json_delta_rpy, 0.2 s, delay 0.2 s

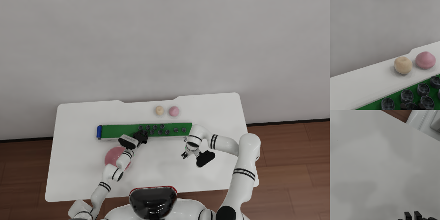R 304 -175 113, 0 1 -100, -50 87 1, 9. L 462 62 65, 74 -41 -53, -49 -87 0, 23. Camera 65 -43 1296, 40 -2 -92, -8 -100 -1

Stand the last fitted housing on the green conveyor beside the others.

{"right": {"position": {"x": 1.2, "y": -2.2, "z": 0.0}, "rotation": {"roll": -0.4, "pitch": -0.1, "yaw": 0.0}, "grip": 0.15}, "left": {"position": {"x": -0.5, "y": 0.0, "z": -1.3}, "rotation": {"roll": -0.2, "pitch": 0.2, "yaw": 0.2}, "grip": 0.63}}
